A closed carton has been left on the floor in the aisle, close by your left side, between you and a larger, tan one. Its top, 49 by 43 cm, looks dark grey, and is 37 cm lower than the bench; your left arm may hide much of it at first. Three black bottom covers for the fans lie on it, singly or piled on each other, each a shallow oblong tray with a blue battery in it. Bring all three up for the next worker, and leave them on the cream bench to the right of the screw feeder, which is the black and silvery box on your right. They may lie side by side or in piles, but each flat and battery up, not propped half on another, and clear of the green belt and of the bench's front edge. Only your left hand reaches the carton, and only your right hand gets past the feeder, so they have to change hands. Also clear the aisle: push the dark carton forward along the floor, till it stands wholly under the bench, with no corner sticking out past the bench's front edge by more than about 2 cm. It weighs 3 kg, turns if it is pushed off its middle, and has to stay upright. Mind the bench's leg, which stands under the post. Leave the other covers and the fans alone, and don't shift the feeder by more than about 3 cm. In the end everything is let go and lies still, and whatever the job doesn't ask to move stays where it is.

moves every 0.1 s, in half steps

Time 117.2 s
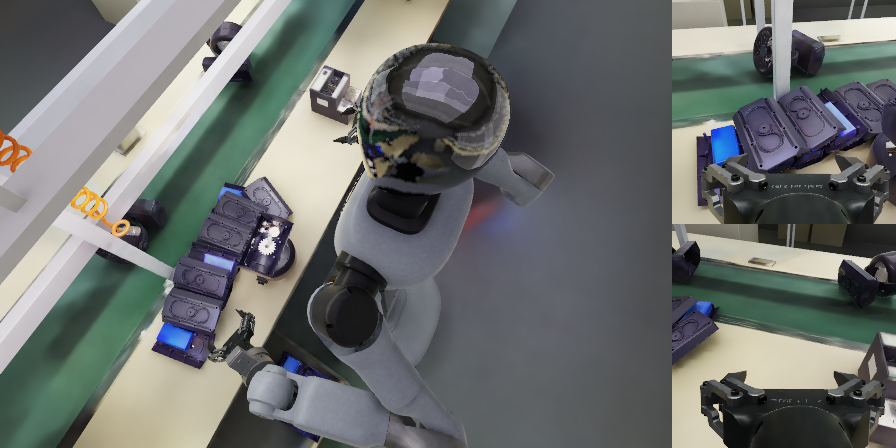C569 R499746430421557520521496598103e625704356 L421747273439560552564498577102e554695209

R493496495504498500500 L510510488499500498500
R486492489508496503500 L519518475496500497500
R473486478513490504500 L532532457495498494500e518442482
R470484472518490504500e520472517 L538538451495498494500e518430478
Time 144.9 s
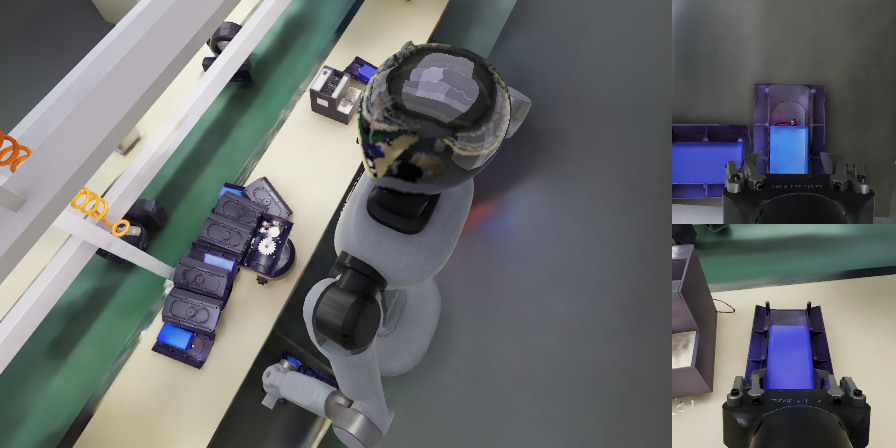C569 R539779516441567544560500580055e618698406 L451864232490599498412492546070e520723216

hold
hold
hold
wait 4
R500514500 L498522496499502498500
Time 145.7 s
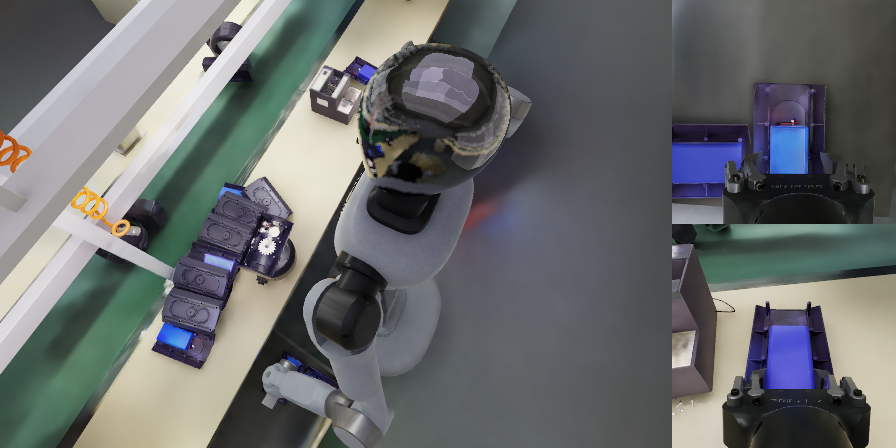C569 R539779516440567544560500580055e618698406 L451865232490599497412492547070e519724216

R500526500 L495544494498504496500
R502528499 L495554498
R502522499 L501554497
R502518499 L505546497
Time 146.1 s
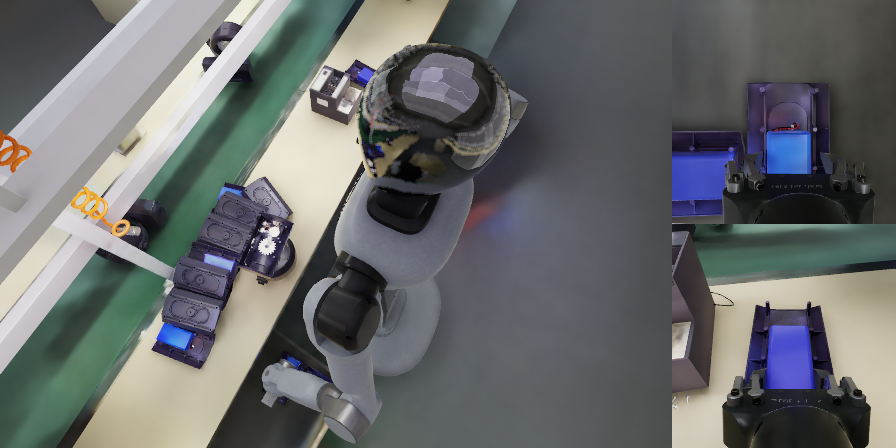C569 R538783516440567544559500580055e616699407 L450874231491600497413494548070e513728221

R504518498 L504536496
R504512500500502500518 L501520497499502498469
R504506500500502500518 L502506499499502498469
R504504498500500500514 L498500501500500500479
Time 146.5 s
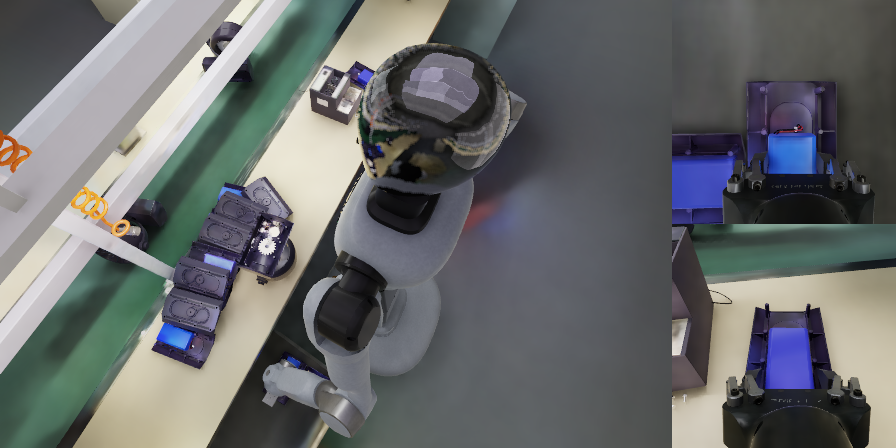C569 R538784516440567544560500580069e616700407 L451878231492600497413494549055e511730223

R504506498 L498500501500500500486
R505508497 L498500501500500500485
R503506496 L498500501500500500485
R503506496
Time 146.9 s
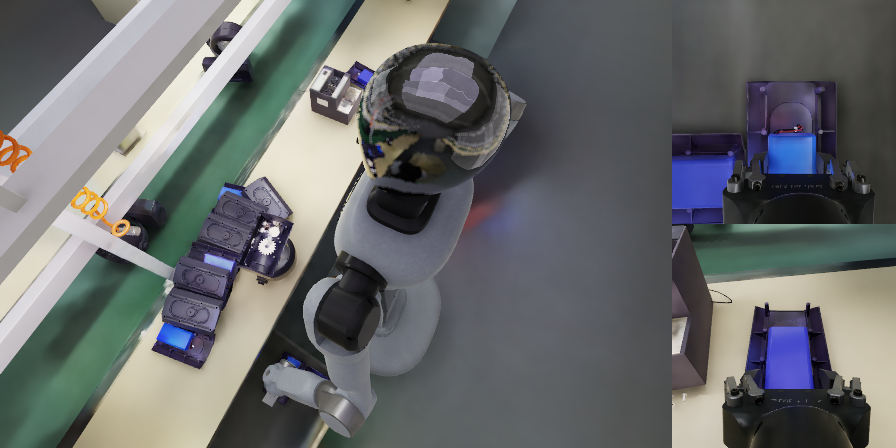C569 R539785516440567544560500580070e616700407 L451878231492600497413495549055e511730223

R501504497
hold
R505486497 L500480500
R509470495 L500460500
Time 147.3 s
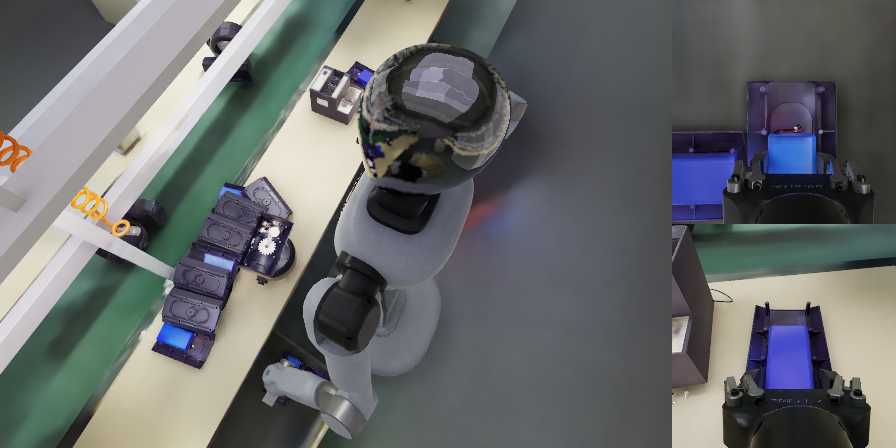C569 R539784515441567544560500580070e617699406 L451876231493600496413495548055e514728221

R510438488503498501500 L500422500505502509490
R508414480505496502500 L499394507511504517490
R498404474511492508500 L508382507515508521490e597424444
R487404471514486511500 L505380515521510528490e599418452
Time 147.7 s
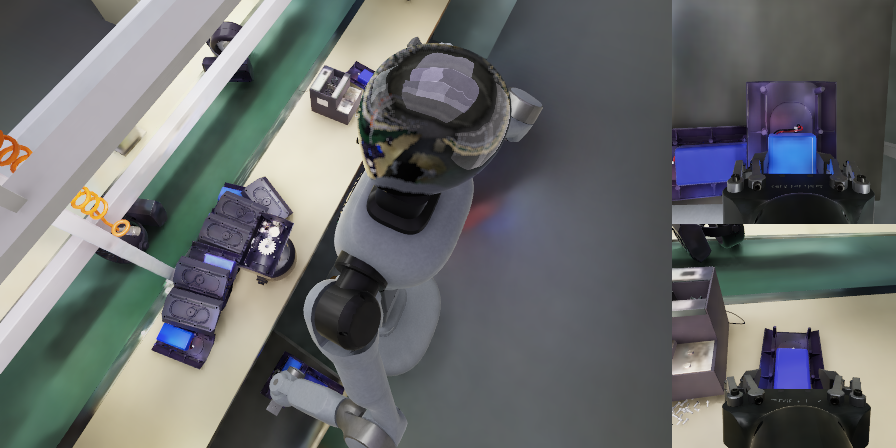C569 R540767511436563545556498583070e623695400 L453856231481598505416481551055e528715211

R483410466516486510500 L509380513522508529490
R478410466521486510500 L514380511521508528490
R472416454521484510500 L513380512521510528490
R469422448520482508500 L513380512521510528490
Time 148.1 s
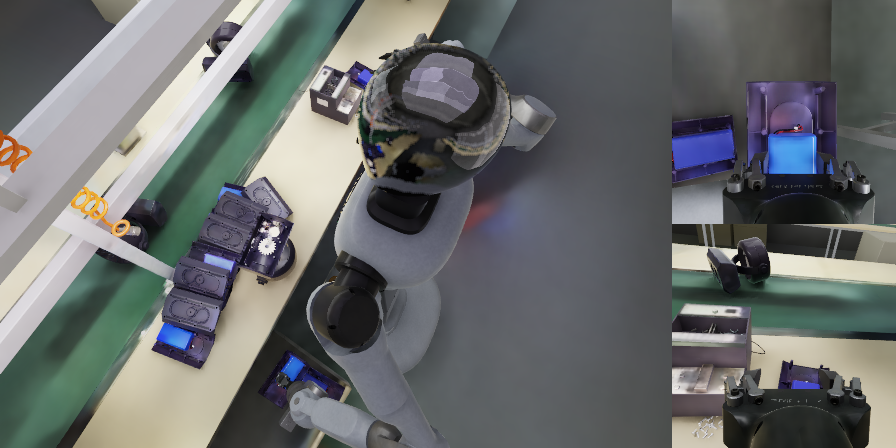C569 R535750504427552545547490587070e628692391 L456832233463590521425457551055e544696203

R468438451517484507500 L510400511516508523490
R471454456515488503500 L507418510514506518490e546444502
R472464458513490503500 L504422512514506518490e539452507
R479472472508492503500 L501448506508502512490
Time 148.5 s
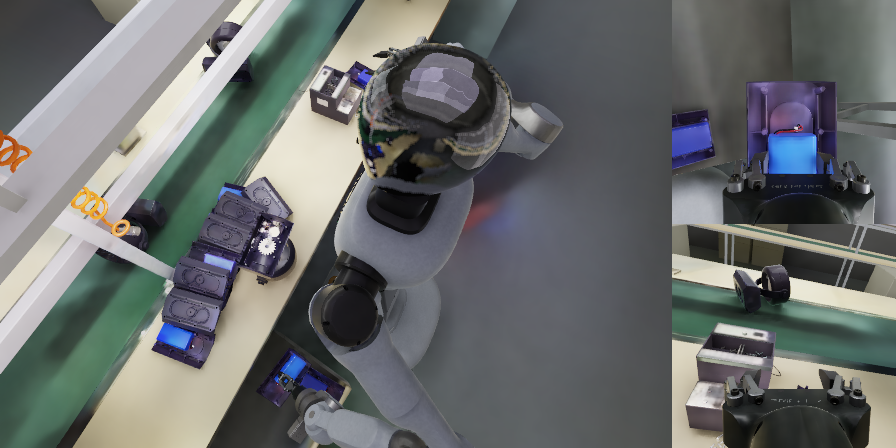C569 R529741496422545544540482590070e630692385 L458816235453582532434443549055e553684202

R480478470510492502500 L502450508507504510490
R473478460513492503500e503510470 L497432515512506514490
R467476452513490503500e502510468 L500426513513506516490
R475482468510492502500 L500450509508504512490
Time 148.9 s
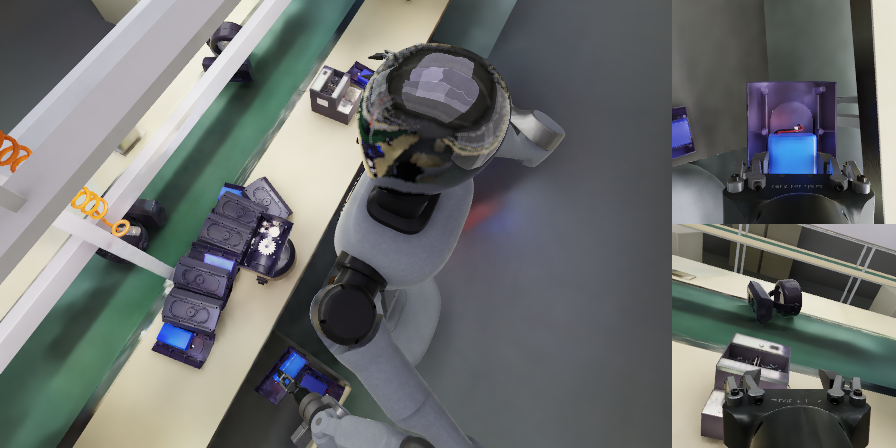C569 R524737488419540542535475590070e630693380 L458804237447575539441434547055e556676202

R475486468510492502500 L497450513507504510490
R469488457512492501500 L494434519511504512490
R462488447512490501500 L493424522513506516490
R474492462507494501500 L496450513508504512490e494464488
